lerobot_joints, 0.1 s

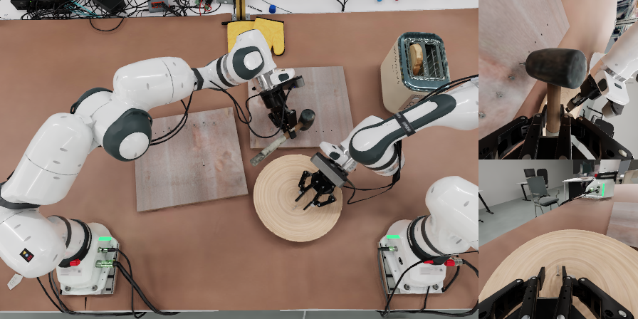R joints 133 -56 -116 -163 8 163 -117, 120 -186 46, -56 64 -53, 78 63 -8, 35. L joints -40 64 -16 -56 -37 103 16, 341 -152 108, -69 -41 -60, -43 -44 79, 26. Camera -97 -4 1034, 36 3 -93, -1 -100 -3
{"right_j1.pos": 132.9, "right_j2.pos": -55.7, "right_j3.pos": -115.8, "right_j4.pos": -163.2, "right_j5.pos": 7.6, "right_j6.pos": 163.5, "right_j7.pos": -117.1, "right_grip.pos": 39, "left_j1.pos": -39.7, "left_j2.pos": 64.0, "left_j3.pos": -16.1, "left_j4.pos": -56.0, "left_j5.pos": -37.4, "left_j6.pos": 102.7, "left_j7.pos": 15.8, "left_grip.pos": 29}

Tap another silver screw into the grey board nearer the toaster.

{"right_j1.pos": 133.7, "right_j2.pos": -58.1, "right_j3.pos": -116.8, "right_j4.pos": -162.8, "right_j5.pos": 7.6, "right_j6.pos": 165.5, "right_j7.pos": -118.0, "right_grip.pos": 40, "left_j1.pos": -39.5, "left_j2.pos": 64.1, "left_j3.pos": -16.2, "left_j4.pos": -56.0, "left_j5.pos": -37.6, "left_j6.pos": 103.0, "left_j7.pos": 16.2, "left_grip.pos": 0}
